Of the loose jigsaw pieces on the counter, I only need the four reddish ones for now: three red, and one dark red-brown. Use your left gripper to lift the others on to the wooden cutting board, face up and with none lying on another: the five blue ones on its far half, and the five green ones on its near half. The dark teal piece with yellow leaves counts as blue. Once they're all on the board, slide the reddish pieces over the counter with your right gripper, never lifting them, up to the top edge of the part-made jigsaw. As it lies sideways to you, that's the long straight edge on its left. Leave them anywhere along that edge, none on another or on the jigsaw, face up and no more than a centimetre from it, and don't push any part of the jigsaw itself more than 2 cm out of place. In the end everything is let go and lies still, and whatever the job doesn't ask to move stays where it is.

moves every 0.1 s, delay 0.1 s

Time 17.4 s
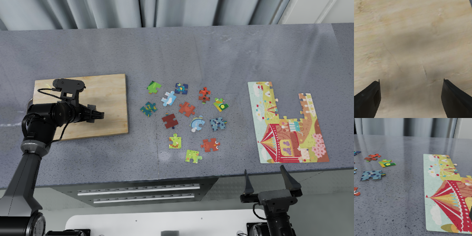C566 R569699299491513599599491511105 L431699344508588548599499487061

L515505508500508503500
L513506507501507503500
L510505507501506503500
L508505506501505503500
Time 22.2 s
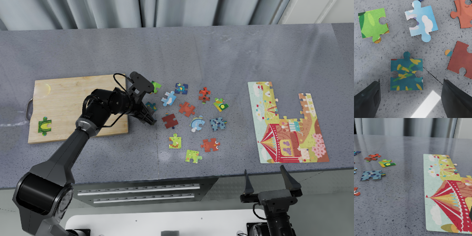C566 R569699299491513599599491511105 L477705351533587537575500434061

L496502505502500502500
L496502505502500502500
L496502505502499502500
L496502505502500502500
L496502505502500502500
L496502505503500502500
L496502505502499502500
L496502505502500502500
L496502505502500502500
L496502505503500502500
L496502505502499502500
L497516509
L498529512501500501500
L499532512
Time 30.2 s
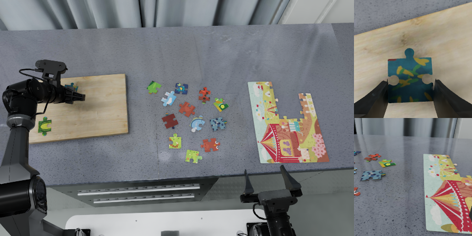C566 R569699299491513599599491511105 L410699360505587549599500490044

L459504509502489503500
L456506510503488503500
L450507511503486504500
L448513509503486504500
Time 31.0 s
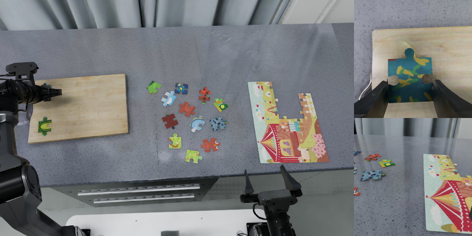C566 R569699299491513599599491511105 L390707362494587549599500512044

L492516503501499502500
L492510503501499503500
L493505502501499503500
L493502502502499503514
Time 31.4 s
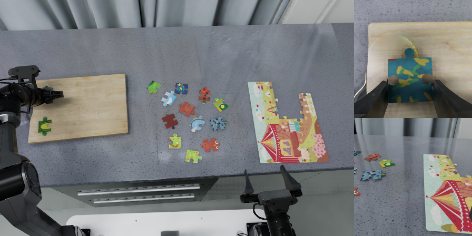C566 R569699299491513599599491511105 L390710362495587549599499513044

L493501502502500503512
L492501502502500503506
L493501502501500503500
L492501501501499504500
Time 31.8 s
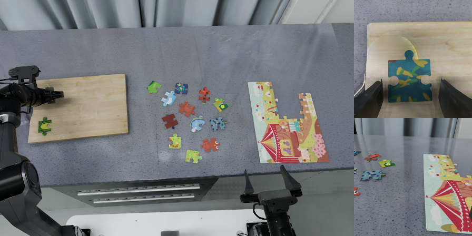C566 R569699299491513599599491511105 L390711362495587549599498513055

L492501501501499504500
L491485500501500505500
L489470498501500506500
L502468494501500505500
L518472489500501504500
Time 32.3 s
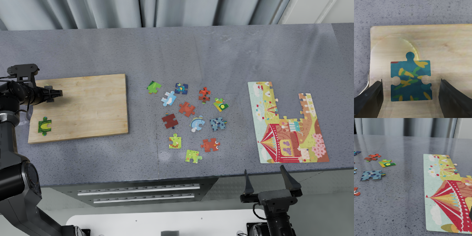C566 R569699299491513599599491511105 L390706362494587549599500512055

L529477487500502504500
L524485490500502503500
L524492490501501503500
L527496489502501503500
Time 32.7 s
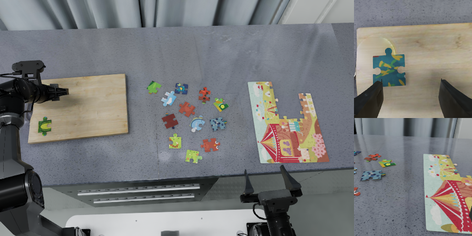C566 R569699299491513599599491511105 L400700359495587548599500510055

L532497489502502504500
L534496491503502504500
L534497491503502504500
L534499490503502504500
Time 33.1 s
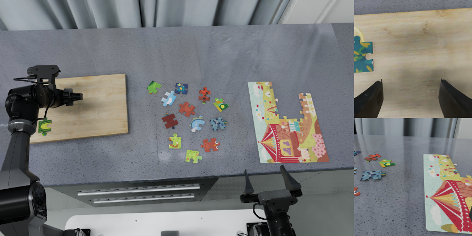C566 R569699299491513599599491511105 L413700354497588548600500507055

L535500490503502504500
L535500490503502504500
L535499490503502504500
L522499495503501504500
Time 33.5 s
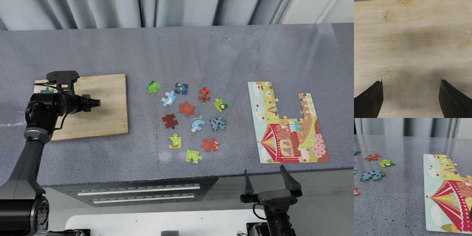C566 R569699299491513599599491511105 L429700349498588548600499505055

L522500494503501504500
L525502492502502504500
L532503488501503504500
L520502493501502504500
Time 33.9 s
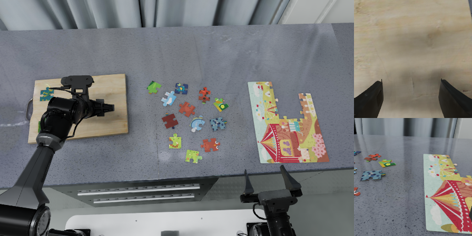C566 R569699299491513599599491511105 L439700346499588548600499503055

L520502493502502505500
L524502492502502505500
L532502490502502505500
L535501490502502505500
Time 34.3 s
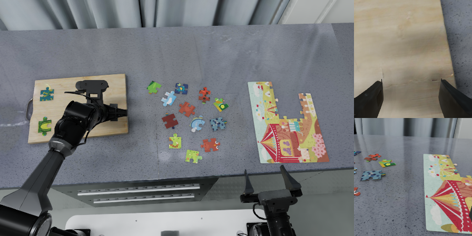C566 R569699299491513599599491511105 L449700343500588548600499501055

L534500490503502505500
L534498492504503504500
L521498499504502504500
L522499499504502505500
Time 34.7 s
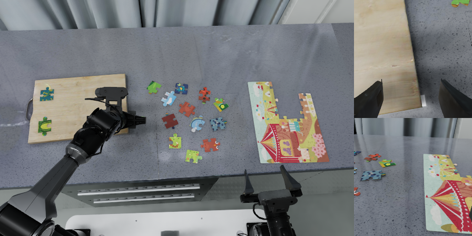C566 R569699299491513599599491511105 L463699338502588548600498499055

L525501497503502505500
L532502494503503506500
L521502499503502506500
L522502499504502506500
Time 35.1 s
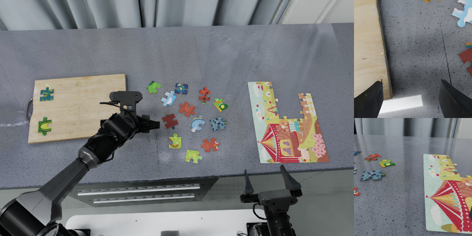C566 R569699299491513599599491511105 L473699334503588548600498497055

L525502498504502505500
L533502495504502505500
L521502500504502505500
L521503500505502506500
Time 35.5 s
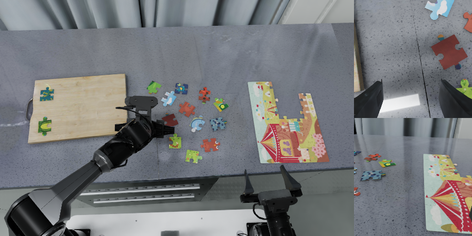C566 R569699299491513599599491511105 L484699330505588548600497495055

L524504499505502506500
L530504497505502505500
L521503500505502505500
L516504502505502505500
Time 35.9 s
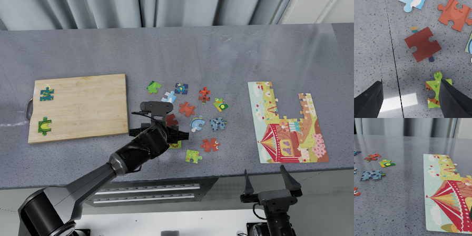C566 R569699299491513599599491511105 L495700327506588548600497493055

L513504503506501506500
L512504504506501506500
L510504504506501505500
L507503506506501505500
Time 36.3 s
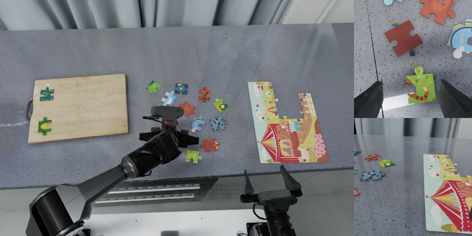C566 R569699299491513599599491511105 L501702325506588547600497493055

L504501507506501505500
L503500508506501505500
L502500508506501505500
L502500508506501506500
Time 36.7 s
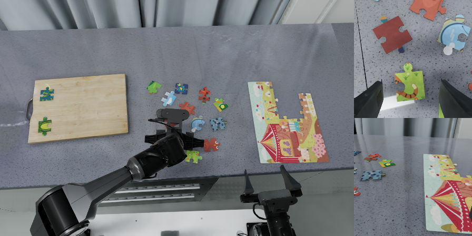C566 R569699299491513599599491511105 L504703324507588547600496493055

L501500508507501506500
L498500509507501506500
L495499510507501505500
L494499511506501505500
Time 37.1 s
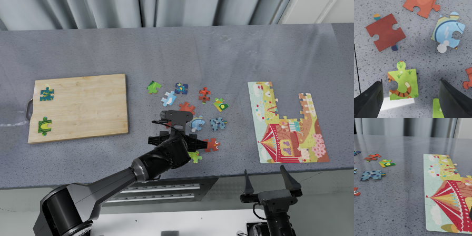C566 R569699299491513599599491511105 L506704323507588547600497492055

L494499511505501504500
L494499511505501504500
L494499511506501504500
L494499511506501504500
L494499512506501504500
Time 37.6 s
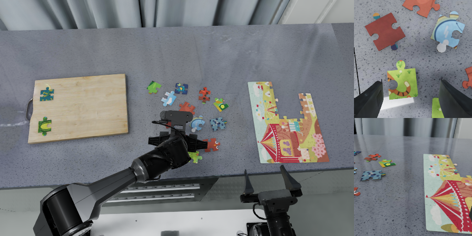C566 R569699299491513599599491511105 L506704323507588547600496492055

L494499512506501505500
L494499512506501505500
L494499511506501505500
L494499511506501505500
L494499512506501505500
L494499512506501505500
L494499511506501505500
L494499512506501505500
L494499512506501505500
L491512517506502506500
L488526522506502508500
L487530523507502508500
L487527521507502508500
L490520517506502506500
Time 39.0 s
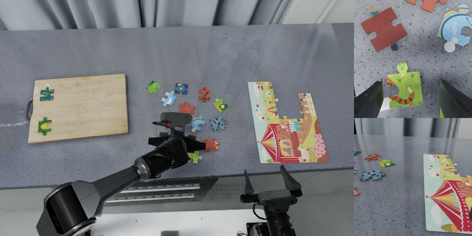C566 R569699299491513599599491511105 L504712325505588547600499491055

L492515514506502505500
L492514513505502506500
L492512512505502506500
L492511512505502507500
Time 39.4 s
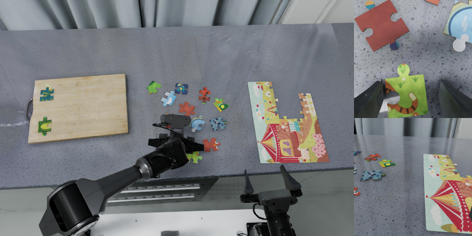C566 R569699299491513599599491511105 L504717326505588547600500491055

L491507512505501506500
L491507511505501506500
L491507511505502506495
L491507511504502507495
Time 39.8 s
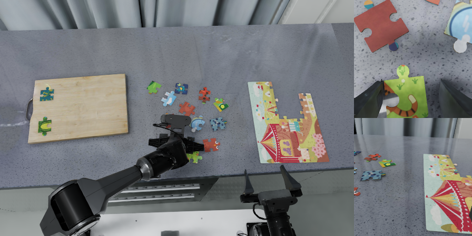C566 R569699299491513599599491511105 L504717326505588548600500491053

L491506510504502507490
L491506510504502506490
L492506510504502506490
L492507509504502506490
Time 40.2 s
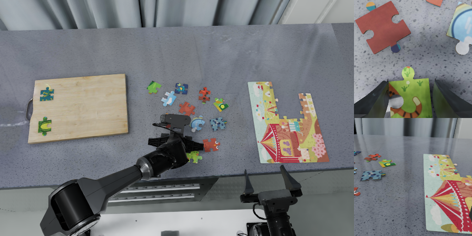C566 R569699299491513599599491511105 L504717327504588548600500492040

L493506509504502506490
L493506509504502506490
L492506509504502506495
L492506509504502506495
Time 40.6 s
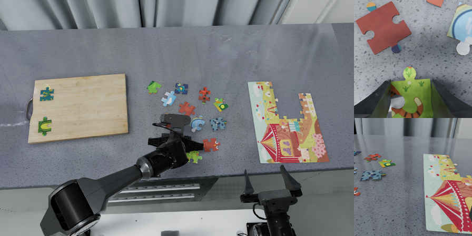C566 R569699299491513599599491511105 L504717327504588548600500492039

L492494507504501504495
L492482505503501503505
L481467504503501503500
L469452504504501504500
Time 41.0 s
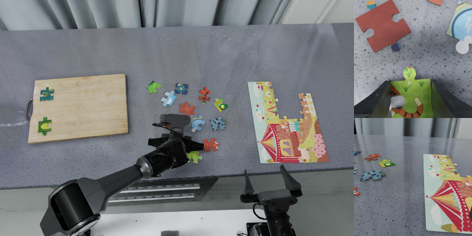C566 R569699299491513599599491511105 L504714325505589546600499492039

L457459511505501505500
L451475516505500505500
L451489518505500505500
L464498514504501506500
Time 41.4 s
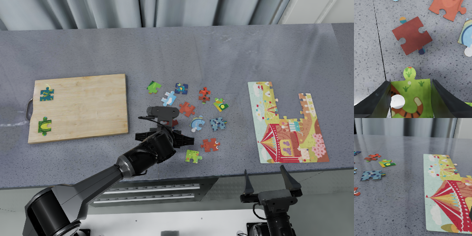C566 R569699299491513599599491511105 L490704326504589546600498494039

L471498514505502505500
L474497514505501505500
L474497513505502505500
L475497513505501505500
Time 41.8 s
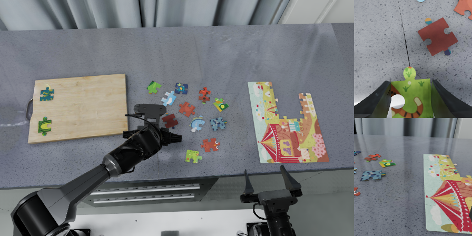C566 R569699299491513599599491511105 L485703327504589546600499494039

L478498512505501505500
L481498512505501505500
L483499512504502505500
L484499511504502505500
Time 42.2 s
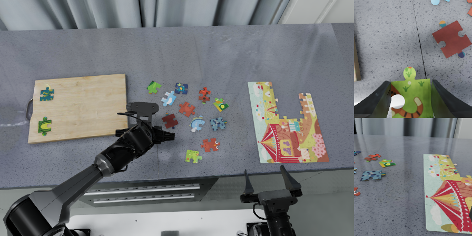C566 R569699299491513599599491511105 L481702328503589546600499495039

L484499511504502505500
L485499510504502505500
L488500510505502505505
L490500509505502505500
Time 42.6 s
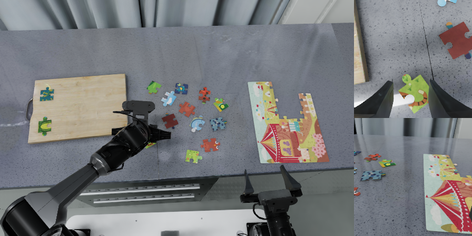C566 R569699299491513599599491511105 L478702329503589546600499495032

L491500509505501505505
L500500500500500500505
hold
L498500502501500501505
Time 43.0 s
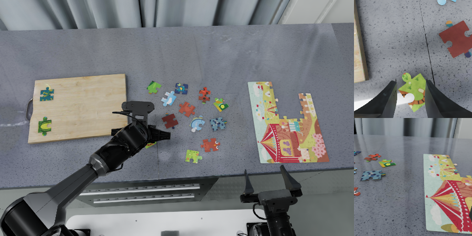C566 R569699299491513599599491511105 L480702327506590544600496496026

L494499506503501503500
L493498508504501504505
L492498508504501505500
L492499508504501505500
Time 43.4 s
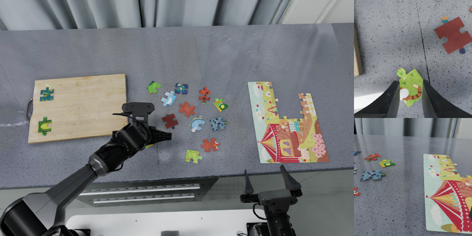C566 R569699299491513599599491511105 L480702327507590543600494496020

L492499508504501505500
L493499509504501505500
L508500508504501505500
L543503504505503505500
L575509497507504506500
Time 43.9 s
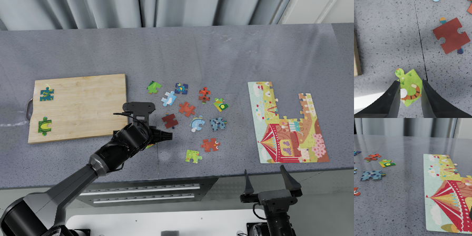C566 R569699299491513599599491511105 L485701327508590543600494495020

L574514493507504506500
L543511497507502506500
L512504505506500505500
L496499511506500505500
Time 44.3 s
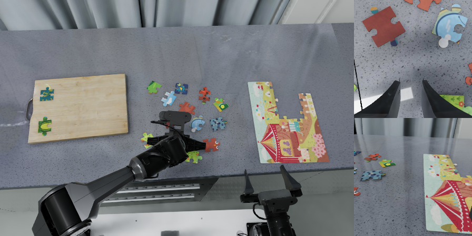C566 R569699299491513599599491511105 L506706322508589544599495491020

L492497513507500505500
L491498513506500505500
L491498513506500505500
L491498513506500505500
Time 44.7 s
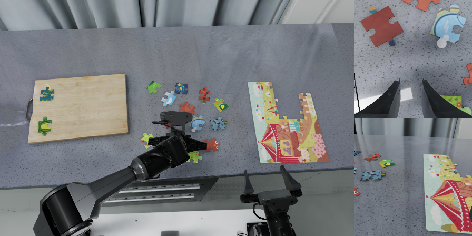C566 R569699299491513599599491511105 L506706322508589544600495492020

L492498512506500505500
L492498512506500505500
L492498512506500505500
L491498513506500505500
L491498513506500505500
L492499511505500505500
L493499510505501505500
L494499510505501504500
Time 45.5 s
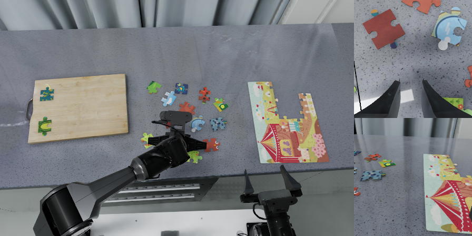C566 R569699299491513599599491511105 L505705323507589546600496491020

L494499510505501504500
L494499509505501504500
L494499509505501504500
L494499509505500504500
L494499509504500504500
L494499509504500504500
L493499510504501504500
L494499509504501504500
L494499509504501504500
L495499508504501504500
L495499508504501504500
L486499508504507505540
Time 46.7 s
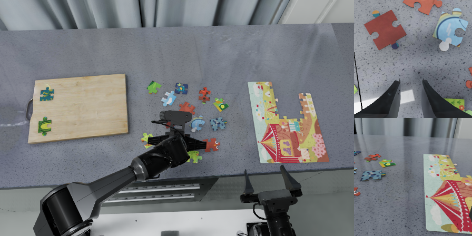C566 R569699299491513599599491511105 L505705323507589546600497492020

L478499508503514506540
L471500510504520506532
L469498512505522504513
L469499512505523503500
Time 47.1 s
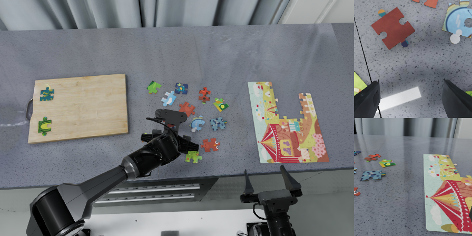C566 R569699299491513599599491511105 L498706324511590543597500476065

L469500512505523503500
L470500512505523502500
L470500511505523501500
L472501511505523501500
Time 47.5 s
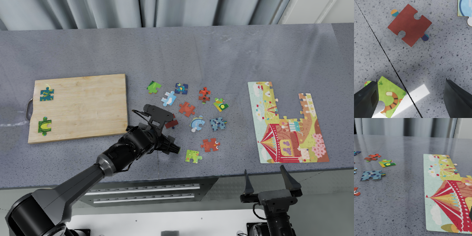C566 R569699299491513599599491511105 L487707326520590539589500454065

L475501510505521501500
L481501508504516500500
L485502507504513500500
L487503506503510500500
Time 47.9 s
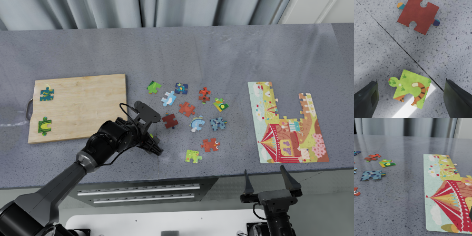C566 R569699299491513599599491511105 L479707327529589534577500436065

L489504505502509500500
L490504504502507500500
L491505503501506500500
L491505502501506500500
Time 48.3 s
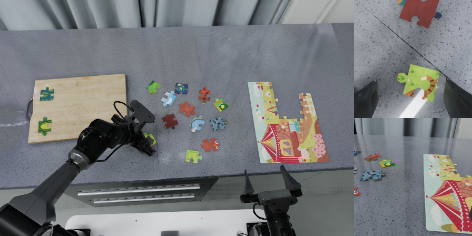C566 R569699299491513599599491511105 L477707327532589533572499431065

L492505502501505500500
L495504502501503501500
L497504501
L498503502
